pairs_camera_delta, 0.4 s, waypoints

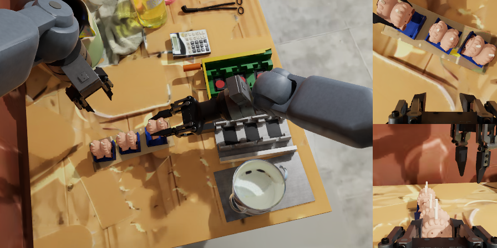R -78 7 850, -92 26 29, -15 -92 36, 36. L -204 -48 847, 7 35 94, -78 60 -17, 47. Camera 868, -7 -35 -93

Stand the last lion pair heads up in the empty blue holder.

R: position x=-9 y=+4 z=+7 rotation rx=+0.0 ry=-2.4 rz=+0.9 grip=-36 | L: position x=+0 y=+0 z=+1 rotation rx=+0.0 ry=+0.0 rz=-0.1 grip=+1
